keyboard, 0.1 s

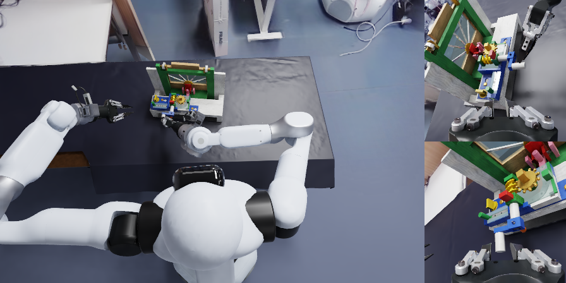R -222 1020 470, -56 61 56, 71 71 -6, 32. L -353 954 485, 54 73 43, 14 42 -90, 19. Camera 1167, -1 94 34, 100 1 0

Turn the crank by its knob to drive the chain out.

R> a2 f2 w2
